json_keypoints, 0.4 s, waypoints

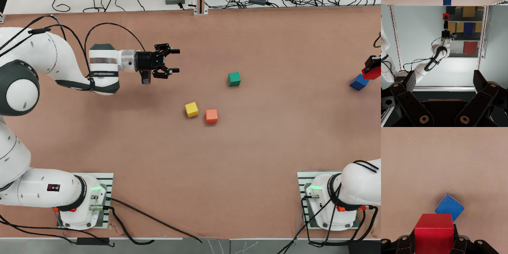R 496 -740 139, 1 3 -100, -4 -100 -3, 49. L 495 93 250, -1 -100 0, 100 -1 0, 88. Camera -52 27 1031, 32 3 -95, -1 -100 -3
{"right": {"points": [494.4, -743.1, 258.8, 497.3, -705.2, 139.9, 494.6, -774.2, 137.9]}, "left": {"points": [497.0, 213.2, 249.7, 549.0, 92.4, 249.8, 441.5, 94.0, 250.2]}}

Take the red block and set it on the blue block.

{"right": {"points": [501.6, -752.8, 242.1, 502.1, -738.3, 122.0, 501.7, -767.6, 122.1]}, "left": {"points": [497.1, 213.2, 249.7, 549.1, 92.4, 249.7, 441.5, 94.0, 250.2]}}
